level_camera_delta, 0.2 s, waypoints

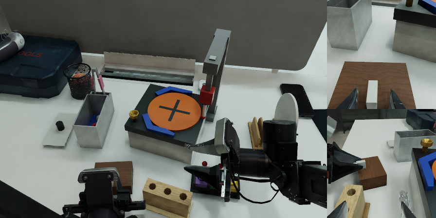R 64 471 327, -95 20 23, 23 -1 97, 49. L -126 545 312, -4 29 96, 100 -1 5, 32. Camera 606, 0 70 72, 100 0 0

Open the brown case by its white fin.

R500500500500500500501 L499503504501499501499
